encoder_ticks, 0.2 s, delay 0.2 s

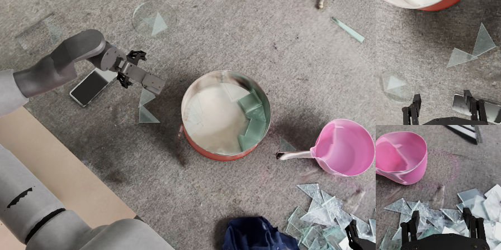R joints -6 17 23 -116 -8 54 48, 467 -320 146, 79 24 -57, 29 -96 0, 72. L joints 15 83 -12 -114 5 32 -69, 389 417 150, 34 2 -94, -93 -17 -34, 72. Camera 153 4 1080, 22 20 -95, 67 -74 0
1975,2242,2307,726,1954,2662,2598,72,2219,2989,1917,753,2104,2417,1265,72

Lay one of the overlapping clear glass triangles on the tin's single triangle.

1975,2242,2307,726,1954,2662,2598,72,2050,2952,2109,810,2150,2257,1255,72
